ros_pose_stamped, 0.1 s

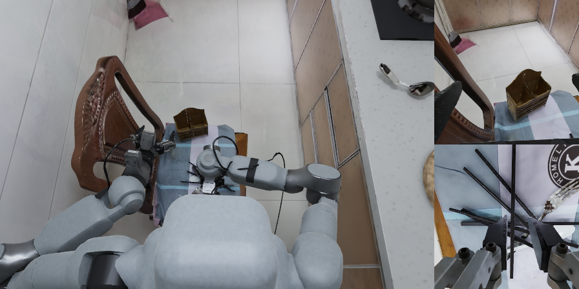R 329 26 112, 1 1 -100, 2 100 1, 24. L 452 213 417, 88 -11 -46, -13 -99 -1, 100. Camera 4 -3 1379, 38 1 -92, 5 -100 1
right_pose: {position: {x: 0.3293, y: 0.0258, z: 0.1118}, orientation: {x: 0.008, y: 1.000, z: 0.004, w: 0.003}}
right_gripper: {position: 0.0239}
left_pose: {position: {x: 0.4516, y: 0.2129, z: 0.4168}, orientation: {x: 0.853, y: -0.059, z: 0.517, w: 0.029}}
left_gripper: {position: 0.1004}

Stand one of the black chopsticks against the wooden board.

right_pose: {position: {x: 0.3263, y: 0.0236, z: 0.0771}, orientation: {x: 0.010, y: 1.000, z: 0.000, w: -0.001}}
left_pose: {position: {x: 0.4515, y: 0.2130, z: 0.4167}, orientation: {x: 0.853, y: -0.059, z: 0.517, w: 0.029}}
